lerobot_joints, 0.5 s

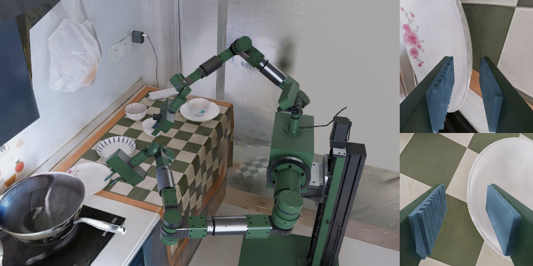R joints 38 92 -42 -71 109 54 47, 716 -148 61, 57 -3 -82, 23 -95 19, 36. L joints -8 69 -2 -87 -56 77 21, 794 225 44, 71 -1 -71, -71 0 -71, 23. Torso joints 495. Base. Head -7 39. Camera 144 1452 1198, 18 -81 -56, -98 -21 0
{"right_j1.pos": 37.9, "right_j2.pos": 91.5, "right_j3.pos": -41.6, "right_j4.pos": -70.7, "right_j5.pos": 109.4, "right_j6.pos": 54.0, "right_j7.pos": 47.2, "right_grip.pos": 42, "left_j1.pos": -8.3, "left_j2.pos": 68.5, "left_j3.pos": -1.7, "left_j4.pos": -87.4, "left_j5.pos": -56.1, "left_j6.pos": 76.7, "left_j7.pos": 20.9, "left_grip.pos": 27, "t1.pos": 495.5, "forward.pos": 0.0, "left.pos": 0.0, "turn_left.pos": 0.0, "pan.pos": -7.3, "tilt.pos": 39.0}

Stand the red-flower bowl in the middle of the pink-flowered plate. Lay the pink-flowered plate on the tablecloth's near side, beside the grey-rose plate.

{"right_j1.pos": 35.8, "right_j2.pos": 92.1, "right_j3.pos": -42.4, "right_j4.pos": -69.3, "right_j5.pos": 108.3, "right_j6.pos": 52.7, "right_j7.pos": 46.8, "right_grip.pos": 0, "left_j1.pos": -6.9, "left_j2.pos": 69.7, "left_j3.pos": -0.5, "left_j4.pos": -84.7, "left_j5.pos": -55.0, "left_j6.pos": 74.9, "left_j7.pos": 21.2, "left_grip.pos": 0, "t1.pos": 495.5, "forward.pos": 0.0, "left.pos": 0.0, "turn_left.pos": 0.0, "pan.pos": -7.3, "tilt.pos": 38.9}
